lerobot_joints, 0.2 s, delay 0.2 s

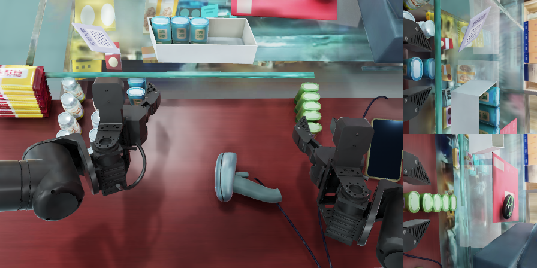R joints -31 -75 64 -134 -84 0 -60, 468 -260 115, 81 -5 -58, -6 -100 0, 55. L joints 93 135 58 -115 101 -18 63, 557 121 101, 82 -1 -57, -1 -100 0, 56. Camera 149 2 868, 37 -3 -93, -1 -100 2
{"right_j1.pos": -30.6, "right_j2.pos": -74.8, "right_j3.pos": 63.9, "right_j4.pos": -134.1, "right_j5.pos": -83.9, "right_j6.pos": 0.4, "right_j7.pos": -60.2, "right_grip.pos": 51, "left_j1.pos": 92.9, "left_j2.pos": 134.5, "left_j3.pos": 57.8, "left_j4.pos": -114.8, "left_j5.pos": 101.0, "left_j6.pos": -18.3, "left_j7.pos": 62.7, "left_grip.pos": 52}

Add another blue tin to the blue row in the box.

{"right_j1.pos": -30.6, "right_j2.pos": -74.8, "right_j3.pos": 63.9, "right_j4.pos": -134.1, "right_j5.pos": -83.9, "right_j6.pos": 0.4, "right_j7.pos": -60.2, "right_grip.pos": 52, "left_j1.pos": 94.3, "left_j2.pos": 135.7, "left_j3.pos": 57.8, "left_j4.pos": -112.5, "left_j5.pos": 100.8, "left_j6.pos": -19.3, "left_j7.pos": 62.1, "left_grip.pos": 52}
